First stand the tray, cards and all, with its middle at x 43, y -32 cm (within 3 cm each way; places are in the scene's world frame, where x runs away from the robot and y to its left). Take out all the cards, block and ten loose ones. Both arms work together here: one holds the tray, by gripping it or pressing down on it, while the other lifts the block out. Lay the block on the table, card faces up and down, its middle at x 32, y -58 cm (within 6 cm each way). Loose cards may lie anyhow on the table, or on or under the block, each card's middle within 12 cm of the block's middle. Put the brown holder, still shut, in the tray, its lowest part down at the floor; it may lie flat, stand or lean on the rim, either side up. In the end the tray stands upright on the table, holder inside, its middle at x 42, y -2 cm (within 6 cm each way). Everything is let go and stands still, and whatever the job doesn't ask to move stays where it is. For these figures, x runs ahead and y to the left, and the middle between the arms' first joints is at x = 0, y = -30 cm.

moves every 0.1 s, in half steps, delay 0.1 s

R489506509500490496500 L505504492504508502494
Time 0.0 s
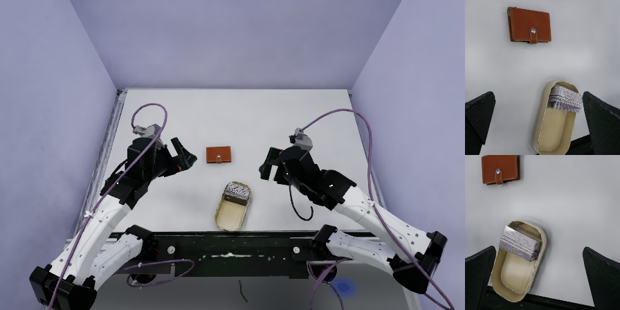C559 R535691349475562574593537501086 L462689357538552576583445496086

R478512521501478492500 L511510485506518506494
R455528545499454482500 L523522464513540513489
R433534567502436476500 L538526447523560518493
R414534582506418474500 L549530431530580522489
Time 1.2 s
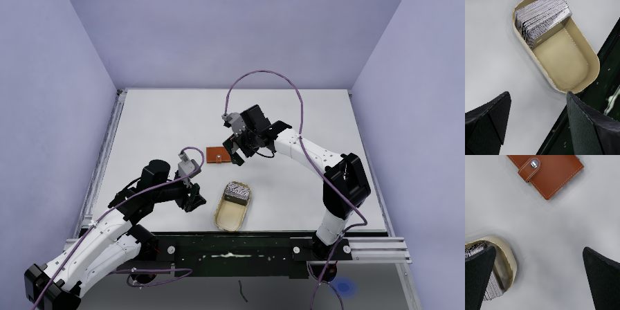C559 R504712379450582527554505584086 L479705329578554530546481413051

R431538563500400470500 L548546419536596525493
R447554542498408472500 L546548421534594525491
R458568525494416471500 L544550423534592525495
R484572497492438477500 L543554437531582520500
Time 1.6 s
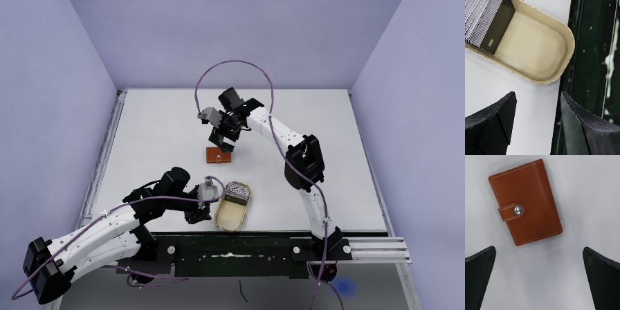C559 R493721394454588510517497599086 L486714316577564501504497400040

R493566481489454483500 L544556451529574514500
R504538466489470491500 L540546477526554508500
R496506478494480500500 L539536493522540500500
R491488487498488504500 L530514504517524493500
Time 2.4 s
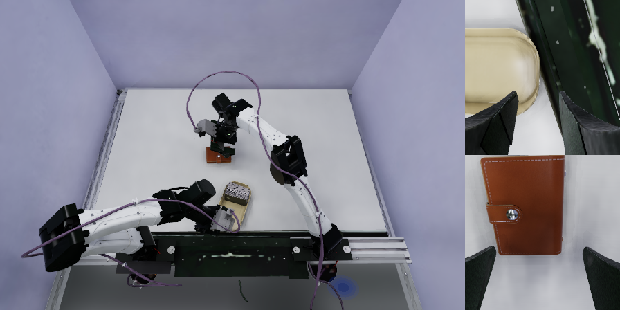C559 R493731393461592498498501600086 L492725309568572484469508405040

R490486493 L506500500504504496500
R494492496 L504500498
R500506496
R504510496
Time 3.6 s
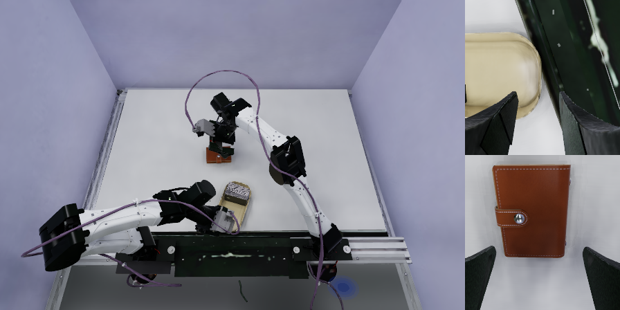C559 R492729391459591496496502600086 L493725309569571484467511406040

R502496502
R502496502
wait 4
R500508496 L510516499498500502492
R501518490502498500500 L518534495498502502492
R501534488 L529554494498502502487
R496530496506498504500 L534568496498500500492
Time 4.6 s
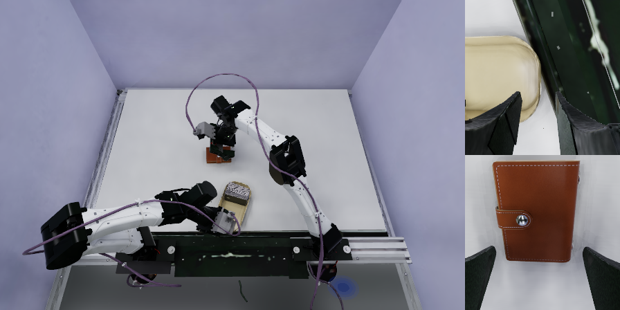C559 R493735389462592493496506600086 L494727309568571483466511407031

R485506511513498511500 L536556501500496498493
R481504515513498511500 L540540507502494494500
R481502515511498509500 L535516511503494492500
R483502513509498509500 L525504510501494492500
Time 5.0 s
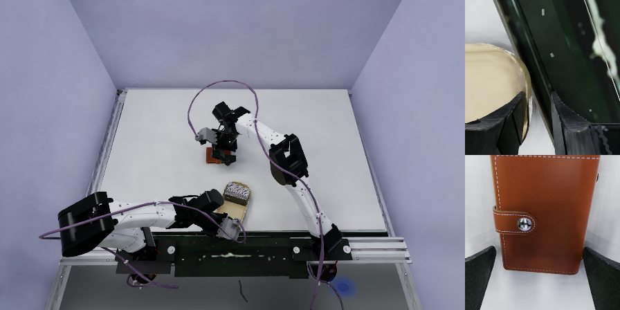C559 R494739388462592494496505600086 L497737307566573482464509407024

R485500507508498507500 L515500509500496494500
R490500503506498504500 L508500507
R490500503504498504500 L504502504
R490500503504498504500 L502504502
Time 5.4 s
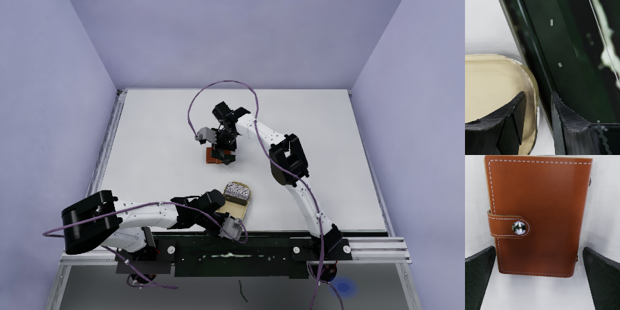C559 R494739389461592495496503600086 L499737308568571483465512407024

R490500501 L502504502
R492500499 L500504502
R494498500
R494500498
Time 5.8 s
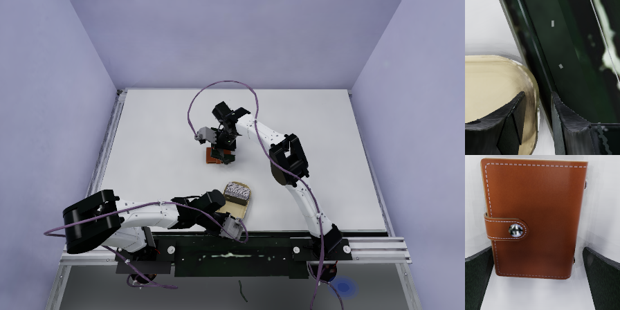C559 R493739390460591496496502600086 L500737308568571483465511407024

R496498498
R496498496
R498498496
R498498496
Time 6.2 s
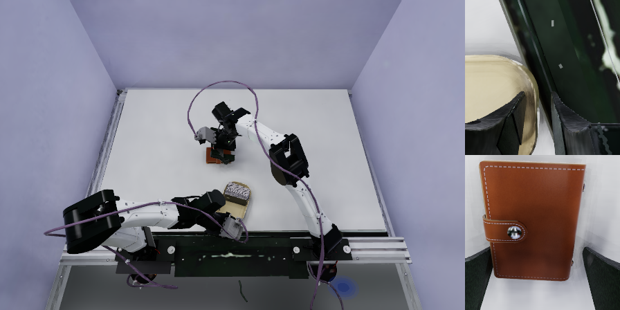C559 R492739390459591497495501600086 L500737308568571483466511407024

R500498496
R500498496
R500498496
R500498496
R500498496498500500460 L500500500500500500476
R500498496500500500460 L500500500500500500476
R500498496500500500460 L500500500500500500486
R502498496498500500460
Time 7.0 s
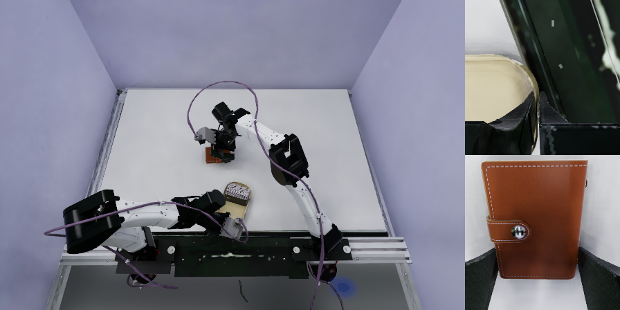C559 R492739390459591497495501600074 L500737308568571483466510406003

R500498496498500498460
R500498496498500498460
R507486492
R511474489496502496490
R510438503504508502490
R507404515511516509490
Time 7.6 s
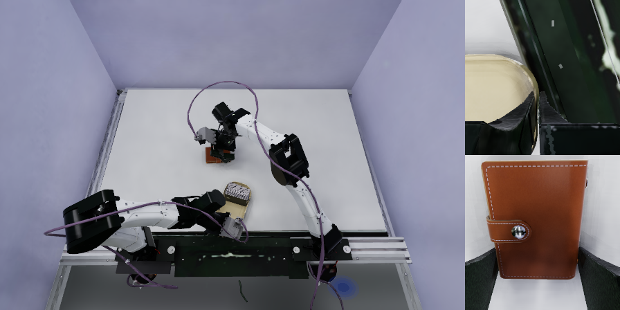C559 R492739390459591497495501600074 L500737308568571483466510406003

R542394503513530511490
R573392493515542511490
R621418467512554507490
R643442466514562505490
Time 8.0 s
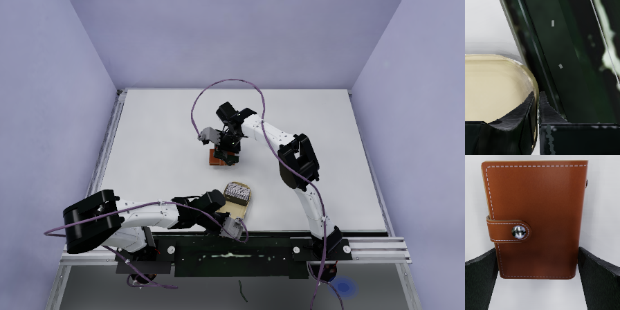C559 R499731381459591497503505600074 L500737308568571483466510406003

R658468471516566503490
R658480477518566503490
R631488493524556506490
R610496506526548508490
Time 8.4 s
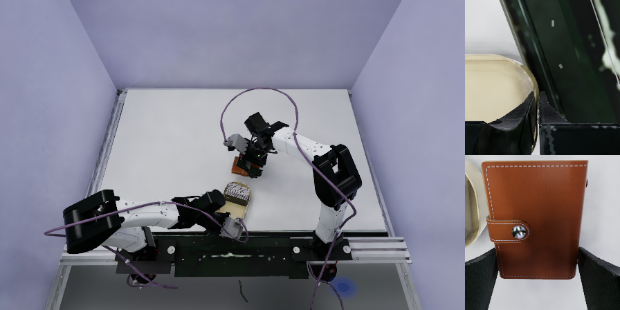C559 R524727366461592505529507596074 L500737308568571483466510406003

R577518522524534506490
R556538528520526503490
R536550531516518499490
R526552528512514497490
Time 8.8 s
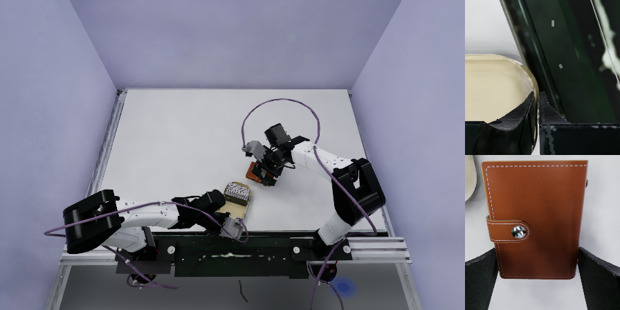C559 R536734359461591512541506591074 L500737308568571483466510406003

R520536534512512497490
R515528537512512497490
R515520539510512497490
R515516537508512497490
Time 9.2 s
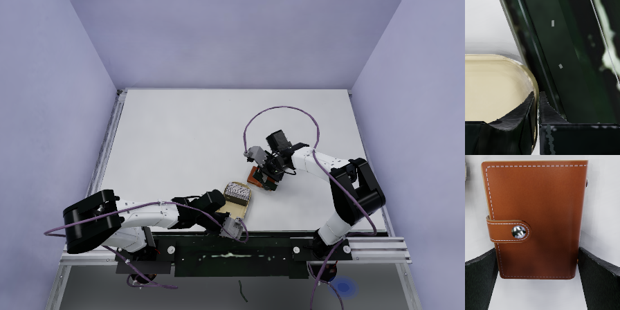C559 R537737359461591513542505591074 L500737308568571483466510406003

R515512537508512497490
R516510535508512497490
R516510535508510497490
R516510533508510497490
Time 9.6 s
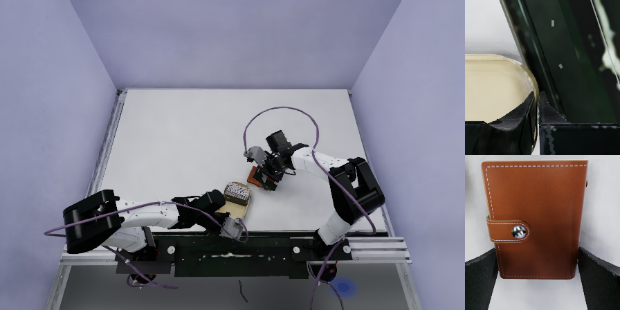C559 R537738360461591514542504590074 L500737308568571483466510407003

R516508529508510497490
R509502521506506496490
R503500512
R500500504
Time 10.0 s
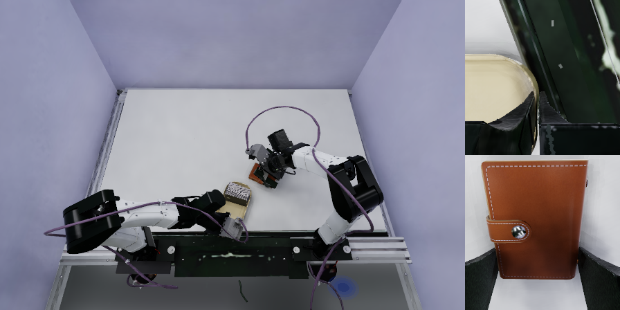C559 R539739363463591518546501589074 L500737308568571483466510407003

hold
hold
hold
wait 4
R498498500500500500514
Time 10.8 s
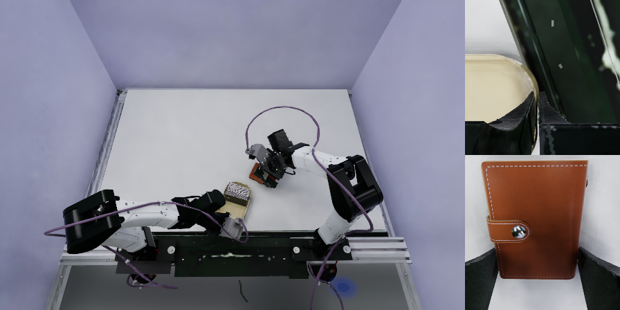C559 R539739363464591518546501589074 L500737308568571483466510407003

R498498500500500500513
R498498500500500500513
hold
hold
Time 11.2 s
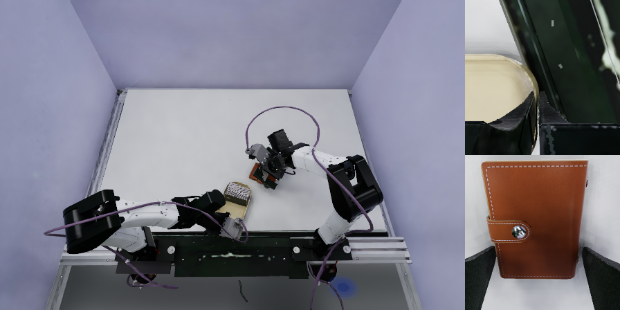C559 R539739363464591518546501589085 L500737308568571483466510407003

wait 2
R502484500 L492498495496500504498
R502468498 L487494491493500508498
R508430499 L481478489489504511498
R514396495500500502500 L477460486487506513498
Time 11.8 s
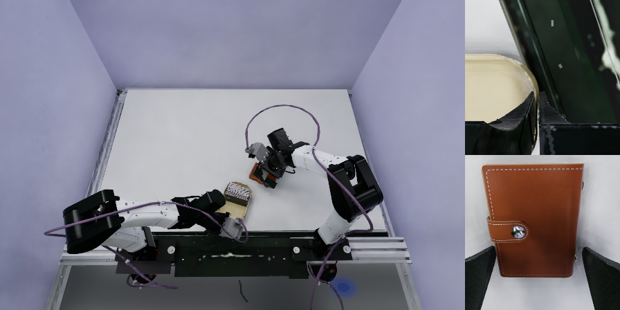C559 R539737364464592518547501588085 L499737308568571482465510407003

R534364498503498508500 L486440497487508509498
R554348500507498513500 L501424510490508501498
R564366503505498514500 L512426533494510494498
R558390502501494516500 L520428552501514488498
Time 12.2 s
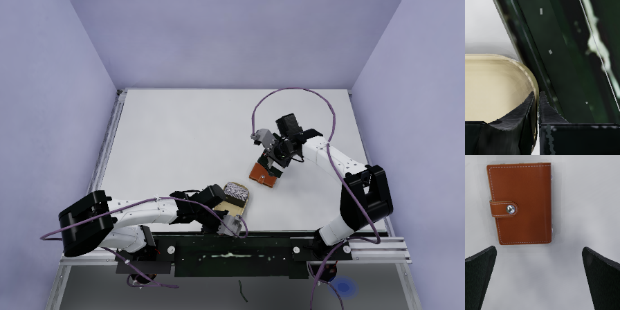C559 R544715369460588526550497587085 L495733308561575476462501407003

R527432508497490514500 L527438576505516484498
R505460516495488512500 L529448592505518484498
R486484525495488512500 L528458612505516484498
R479500537493490510500 L527462626505516484498
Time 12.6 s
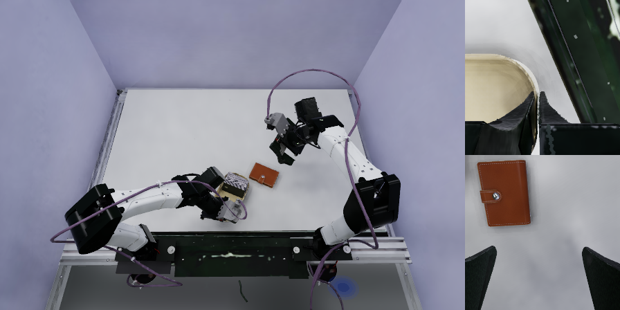C559 R548704375456585528549497587085 L495730320560575473460499408003

R481504543495492510500 L528462634505516484498
R480498549499494510500 L528460638503516484498
R480494551501496512496 L528460636503518484498
R480492553501496512500 L525460632501516484498
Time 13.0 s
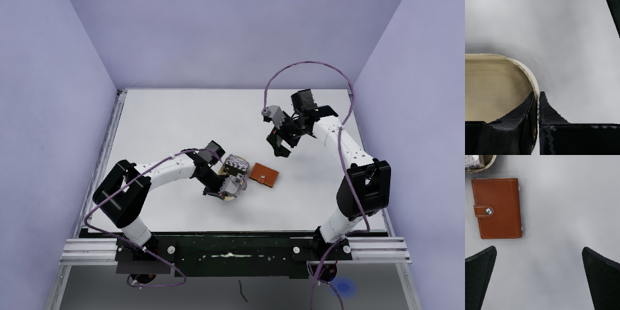C559 R545705382453584526548499588085 L496730343559576471458498409003

R480492557501496512495 L526462636503516482498
R478494557501496512500 L530460643505512480498
R474496554501496512500 L536466639512510479498
R472500552501496512500 L539470631516506477498
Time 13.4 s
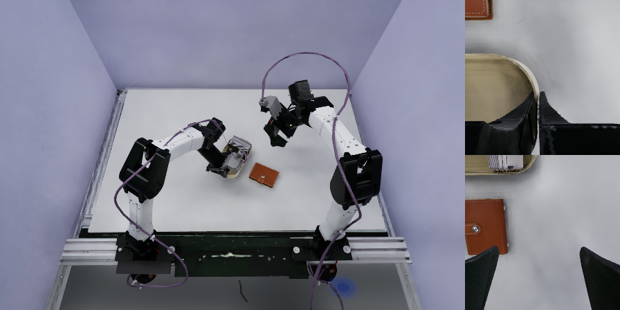C559 R542703392450582528547499588080 L498731366559575471455500411003

R450510555501496512500 L534482589514506477498
R426522557499498512500 L530492554512506479498
R395536561501498512500 L524500524507504480498
R373546563503498512500 L523502516507504482498
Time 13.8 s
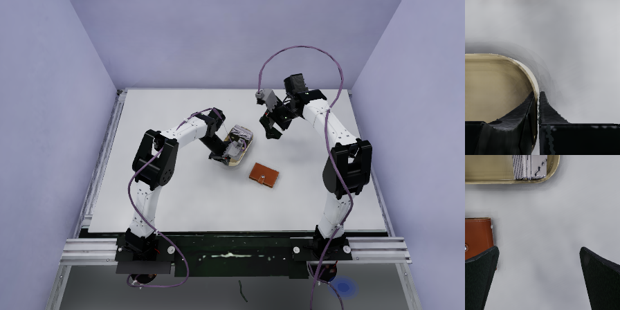C559 R537706400448581528548500588080 L500735376561575473454505411003

R380554555503498510500 L519508509505502484498
R402558553505500508500 L516514501501502486498
R441552544506504504500 L512512495497500488498
R463544533508504505500 L509512491495500490498
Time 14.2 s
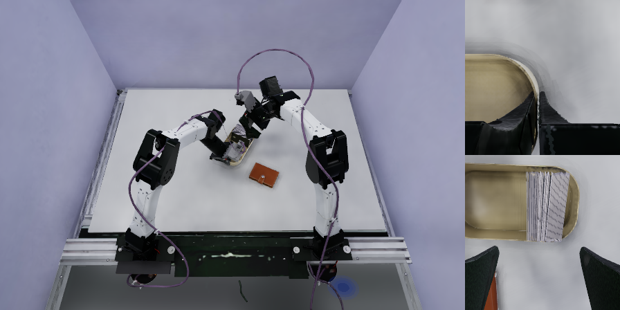C559 R518717407444579525545504589080 L501737377563573475453510412003

R482520527508504503500 L507508490492498493498
R488506521508502503500 L505508492494498496498
R495506514506502502500 L505508492
R497508510 L503508492
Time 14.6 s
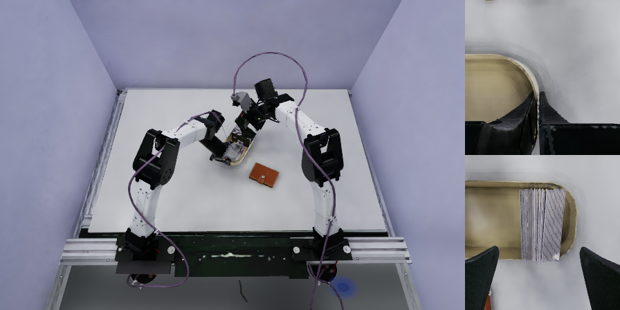C559 R516719409444578527546502589080 L501737377565572474453511412003

R497506510 L503508492
R500508506 L503508492
R500510502 L502506494
R502512500 L500508494
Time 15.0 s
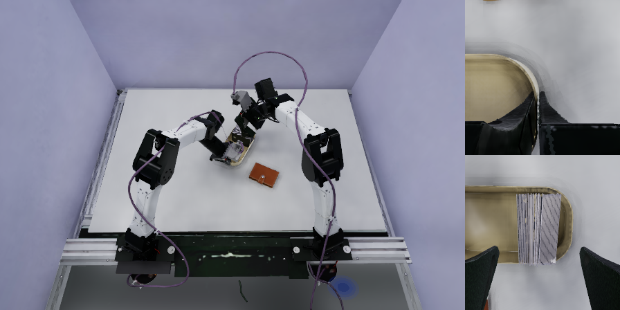C559 R516718411443577529547500588080 L501737377565571474454511412003

R502512496 L500508494
R502508496 L500508494
R500506496 L500506494
L500508494
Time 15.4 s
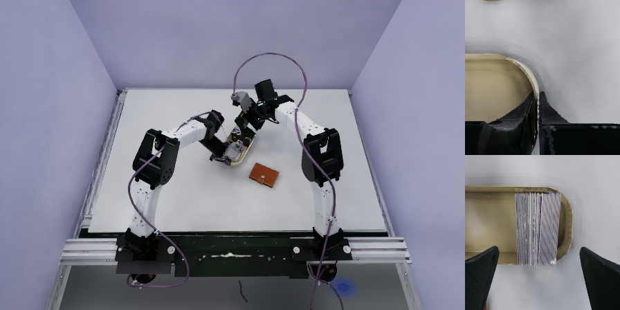C559 R516719411444577529547501588080 L501737377566571474454511412003

L500508494
L500508494
L500508494
R494510500500500500494 L500506494
R488520499500500500494 L500506494
R482534503500502500490 L500508494
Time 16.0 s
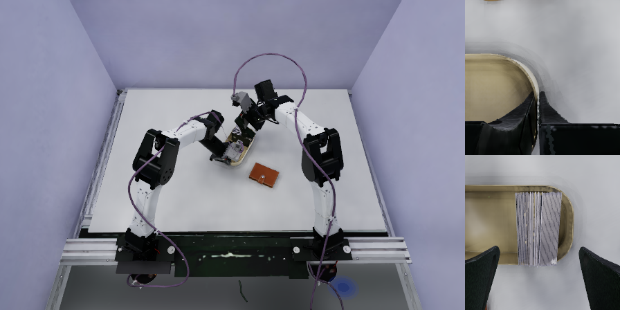C559 R516720411444577529547501588075 L501737377566571474454511412003

R473544506500502500494 L500508494
R473542506500500500496 L500508494
R477534506 L500508494
R486516505 L500508494
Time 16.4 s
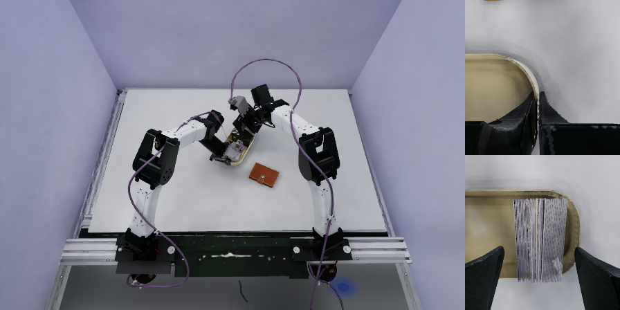C559 R513727411445578528548502588069 L502737377566571474454511412003

R492502505 L500508494
R492496503 L500506494
R494496502 L500508494
R494498502 L500506494
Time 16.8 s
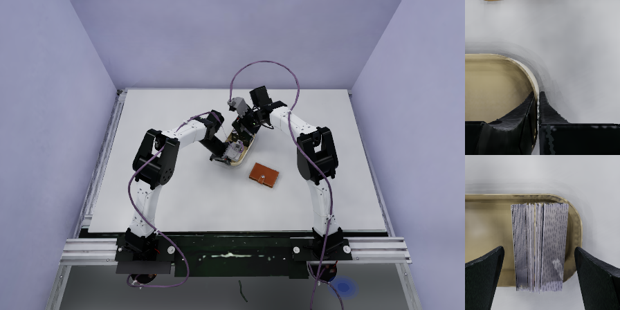C559 R513728411444578529548501588069 L502737377566571474454511412003

R494498500 L500506494
R494498500 L500508494
R494498500 L500508494
R496498500 L500508494
L500506494
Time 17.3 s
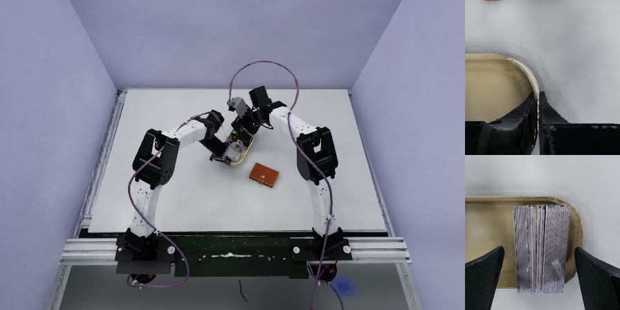C559 R512728411444578529548501588069 L502737377566571474454511412003

L500508494
L500508494
L500508494
L500506494
R502498504500500500489 L500506494
R503496508500500500489 L500508494
R504496506500500500460 L500506494
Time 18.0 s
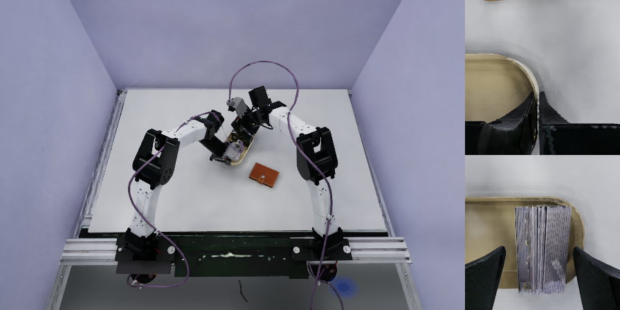C559 R512728411444578529547501588059 L502737377566571474454511412003

R503494508500500500460 L500506494
R502490504500500500460 L500508494
R504492504502500500460 L498508494
R504492502502500500460 L498508494
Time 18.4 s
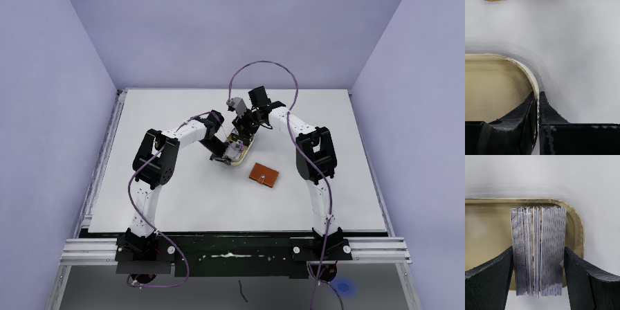C559 R512728412444578529548502588046 L502737377566571475454511412003

R504492504502500500460 L498508494
R504478502 L498506494
R502462502 L498508494
R500426502 L499508492
R498394504 L499508492
